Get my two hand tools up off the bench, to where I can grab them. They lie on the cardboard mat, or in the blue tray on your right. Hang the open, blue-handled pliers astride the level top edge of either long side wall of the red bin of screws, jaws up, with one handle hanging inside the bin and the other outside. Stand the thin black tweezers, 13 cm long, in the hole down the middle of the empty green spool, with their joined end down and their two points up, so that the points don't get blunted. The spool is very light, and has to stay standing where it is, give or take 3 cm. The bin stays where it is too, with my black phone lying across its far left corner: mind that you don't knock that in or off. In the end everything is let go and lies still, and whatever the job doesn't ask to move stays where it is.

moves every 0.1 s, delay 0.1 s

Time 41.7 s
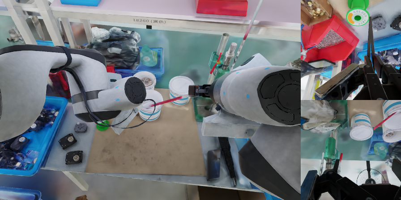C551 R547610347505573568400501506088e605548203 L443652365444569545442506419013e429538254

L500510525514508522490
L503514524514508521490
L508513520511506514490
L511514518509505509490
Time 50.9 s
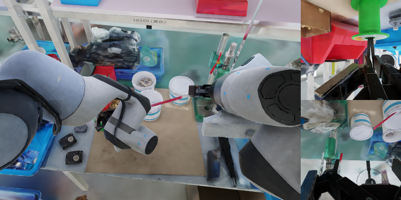C551 R547610347505573568400501506088e605549203 L441677373432538563432500427013e437553286

L500506499
L500507499
L500505500
L500503499
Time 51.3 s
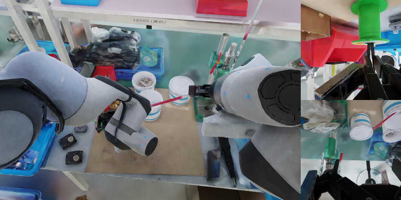C551 R547610347505573568400501506088e605549203 L442679373433538563432500427013e437554287

L500501500
hold
L499498499
L499498499
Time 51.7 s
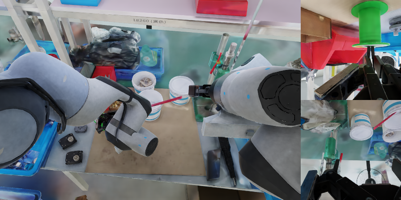C551 R547610347505573568400501506088e605549203 L442680373432538563432500427013e437554288

L499498499
hold
hold
hold
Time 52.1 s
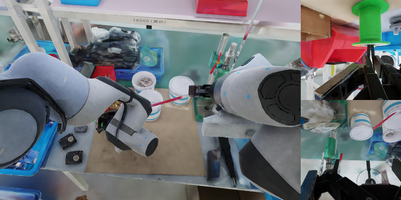C551 R547610347505573568400501506088e605549203 L442679373432537563432500427013e437554288

hold
L500500499499500500540
L500500499499500500540
L500500499499500500540
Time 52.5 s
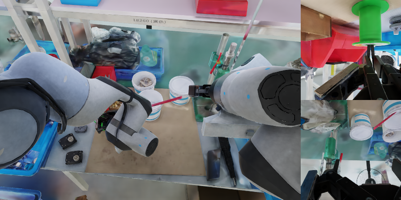C551 R547610347505573568400501506088e605549203 L442679373432537563432501427025e437554288

L500500499499500500527
L500500499499500500514
hold
hold
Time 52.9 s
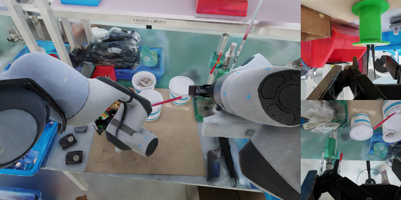C551 R547610347505573568400501506088e605549203 L442679373432537563432501427052e437554288

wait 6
L507496492499500500506
L513491486499500500506
L523478476500500500519
L529465469500500500514
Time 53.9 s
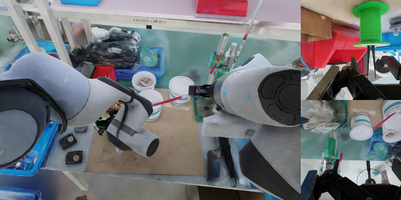C551 R547610347505573568400501506088e605549203 L445680371433539563432500427059e438553286

L532449465501500501528
L531439463501500501516
L519450472502499502514
L506465481
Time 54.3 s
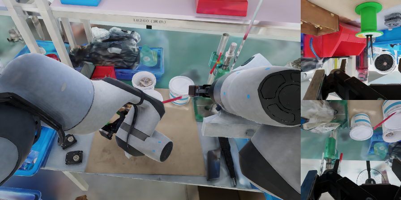C551 R547610347505573568400501506088e605549203 L456668363434539564431500428087e440549279

L496482489
L491494493
L492498495
L493498496
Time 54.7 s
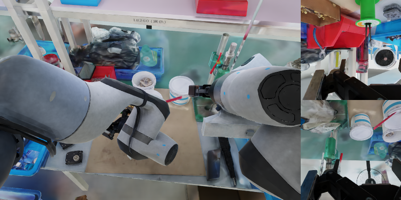C551 R547610347505573568400501506088e605549203 L456664361433537565431500428087e440546274

L495497497
L497497498
L499497499
L500497500
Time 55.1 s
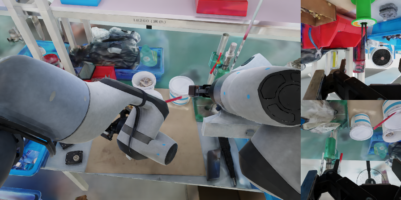C551 R547610347505573568400501506088e605549203 L455664360432537563432500427087e440546273

L501497500
L501497500
L501498500
L501498500
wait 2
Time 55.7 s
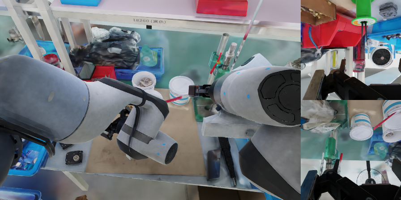C551 R547610347505573568400501506088e605549203 L455663360432537563432500427087e439546273

hold
hold
hold
hold
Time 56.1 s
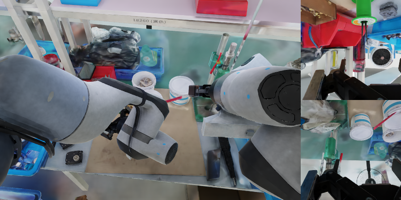C551 R547610347505573568400501506088e605549203 L455663360432537563432500427087e439546273

hold
hold
hold
hold
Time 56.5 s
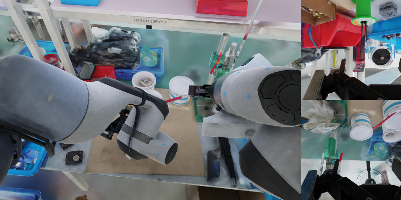C551 R547610347505573568400501507088e605549203 L455663360432537563432500427087e439546273

hold
hold
hold
hold
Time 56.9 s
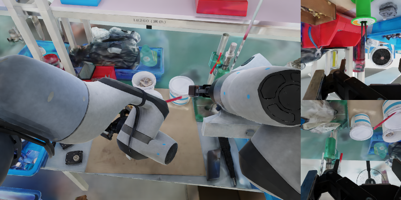C551 R547610347505573568400501506088e605549203 L455663360432537563432500427087e439546273

done
